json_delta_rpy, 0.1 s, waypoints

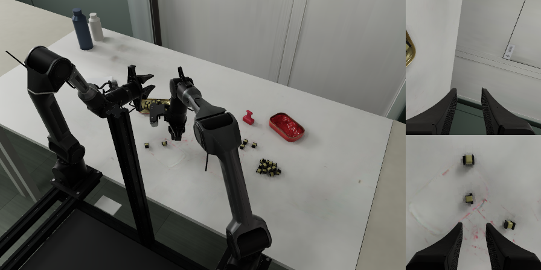R 286 105 57, 0 18 -98, 81 57 10, 32. L 367 253 168, 98 -13 -16, 19 19 96, 33. Camera -400 -388 925, 60 33 -72, 49 -87 0

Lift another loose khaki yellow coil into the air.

{"right": {"position": {"x": -8.5, "y": 15.6, "z": -5.0}, "rotation": {"roll": 0.7, "pitch": -0.2, "yaw": 6.3}}, "left": {"position": {"x": -1.0, "y": -0.3, "z": -0.4}, "rotation": {"roll": 0.0, "pitch": 0.0, "yaw": -0.2}, "grip": 0.34}}
